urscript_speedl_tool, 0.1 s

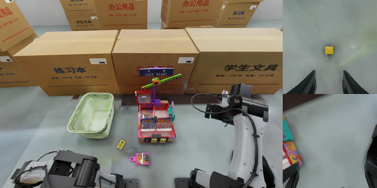R 374 526 326, 17 89 43, 93 0 -36, 97. L -414 750 142, 9 94 34, 97 0 -26, 39. Camera 822, -2 73 68, 100 2 0

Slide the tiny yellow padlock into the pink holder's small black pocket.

speedl(in_tool([0.000, 0.000, 0.000, 0.00, 0.00, 0.00]), a=5) # right
rq_move(1) # right
speedl(in_tool([-0.005, -0.003, 0.023, 0.00, 0.00, 0.00]), a=5) # left
rq_move(155) # left
